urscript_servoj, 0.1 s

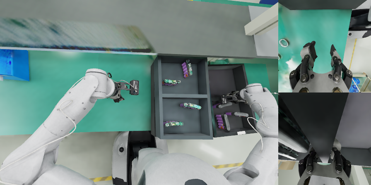R joints 9 -43 -76 -38 -73 -42 -29, 394 -649 98, -6 -18 -98, 100 5 -7, 29. L joints 6 -28 -15 -102 4 -53 -69, 397 209 315, -1 -39 -92, -100 2 0, 43. Camera 299 204 994, 15 -13 -98, -2 -99 12
servoj([0.1623, -0.7494, -1.3315, -0.6628, -1.2696, -0.7334, -0.4975]) # right
rq_move(194) # right
servoj([0.1035, -0.4889, -0.2616, -1.7864, 0.0648, -0.9229, -1.2079]) # left
rq_move(163) # left

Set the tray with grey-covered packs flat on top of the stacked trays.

servoj([0.1645, -0.7504, -1.3340, -0.6651, -1.2672, -0.7312, -0.4963]) # right
rq_move(255) # right
servoj([0.1057, -0.4874, -0.2588, -1.7867, 0.0660, -0.9204, -1.2093]) # left
rq_move(161) # left
